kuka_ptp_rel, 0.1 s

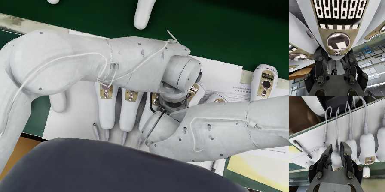R joints 14 -82 -47 -114 -55 -35 33, 214 -49 58, -5 2 -100, 31 95 0, 24. L joints 0 -98 38 -63 -61 25 -48, 293 -75 49, -34 -17 -93, -28 -92 27, 54. Camera 190 -10 974, 16 4 -99, 24 -97 0

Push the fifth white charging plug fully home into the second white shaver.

R: PTP_REL {A1 1.79, A2 1.93, A3 -0.74, A4 -2.55, A5 -3.32, A6 -0.36, A7 -1.20}
R: GRIP(23.7)
L: GRIP(40.3)
